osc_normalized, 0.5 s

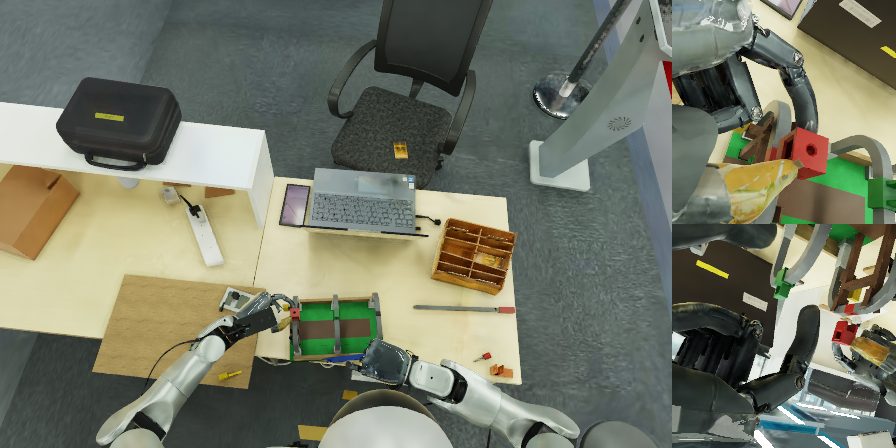R 266 -14 202, 26 53 -81, 12 81 57, 41, tips 26 105 128, 18 151 137, 2 107 74, -19 110 78, -39 109 74. L 388 158 198, -13 -87 -47, -99 9 12, 20, tips 56 -117 111, 58 -146 129, 28 -105 68, 7 -114 72, -12 -119 68. Camera 74 43 1320, 46 1 -89, 5 -100 1

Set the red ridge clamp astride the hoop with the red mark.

[0.000, 0.000, -0.002, 0.000, 0.000, 0.000, 0.15, 0.000, 0.000, 0.000, 0.000, 0.000, 0.000, 0.000, 0.000, 0.000, 0.000, 0.000, 0.000, 0.000, 0.000, 0.000, 0.002, 0.024, -0.052, 0.015, -0.015, -0.016, 1.00, 0.000, 0.000, 0.000, 0.000, 0.000, 0.000, 0.000, 0.000, 0.000, 0.000, 0.000, 0.000, 0.000, 0.000, 0.000]
